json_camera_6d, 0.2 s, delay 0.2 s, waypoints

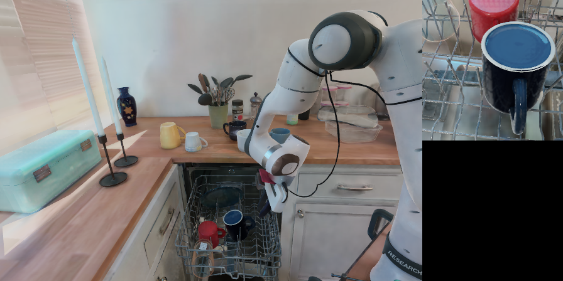R 201 283 914, -32 85 41, 3 -43 90, 37. Camera 473, -6 -92 -39
{"arm": {"position": [0.201, 0.283, 0.914], "rotation": [-0.946, -0.302, -0.114, 0.027, -0.428, 0.903], "gripper": 0.037}}

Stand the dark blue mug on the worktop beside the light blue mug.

{"arm": {"position": [0.185, 0.280, 0.906], "rotation": [-0.934, -0.336, -0.124, 0.034, -0.428, 0.903], "gripper": 0.037}}
